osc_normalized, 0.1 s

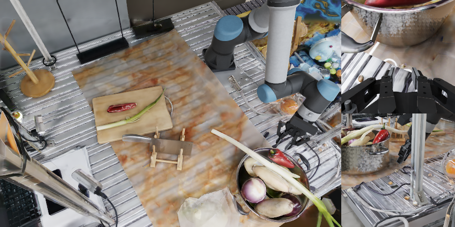R 511 138 69, 36 -34 -87, -68 -74 0, 31. Camera 787 -430 1036, -45 11 -89, 17 98 4

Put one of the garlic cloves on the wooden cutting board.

[0.014, -0.011, -0.020, 0.000, 0.000, 0.000, 0.27]
